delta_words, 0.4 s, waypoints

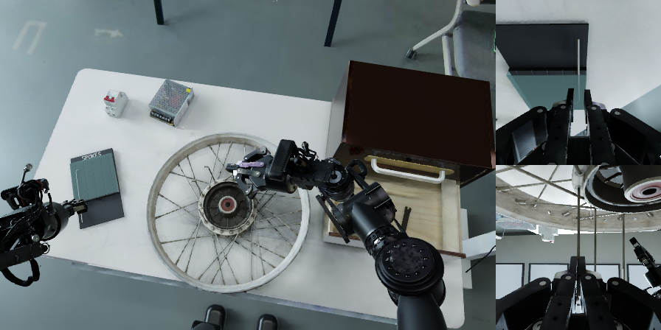R -38 787 303, -82 49 30, -34 1 -94, 3. L -458 874 237, -14 86 50, -96 0 -28, 15. Camera 950, 0 93 37, 100 0 0

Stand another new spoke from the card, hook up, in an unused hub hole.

R right 1 away 1 tipaway 0 open 20 L right 0 tipaway 0 open 1
